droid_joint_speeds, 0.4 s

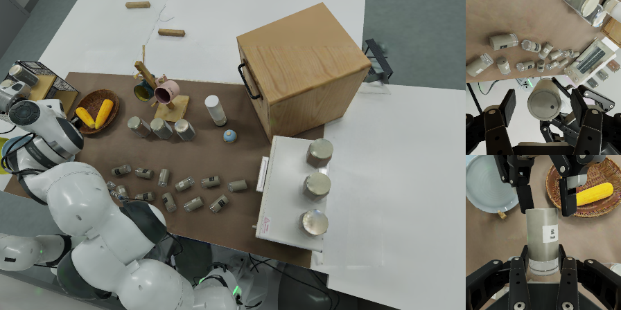R joints 22 27 34 -86 -3 139 -16, 469 270 258, 16 51 -84, 93 -36 -5, 40. L joints 1 3 14 -108 -46 80 -10, 492 322 274, -17 -78 -60, 59 -57 57, 67. Camera 246 -572 936, 31 23 -92, 20 -96 -17

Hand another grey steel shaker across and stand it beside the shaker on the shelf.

[-0.01, 0.00, 0.01, 0.00, 0.01, 0.00, -0.01, 1.00, 0.00, 0.00, 0.00, 0.01, 0.01, 0.00, -0.01, 0.23]
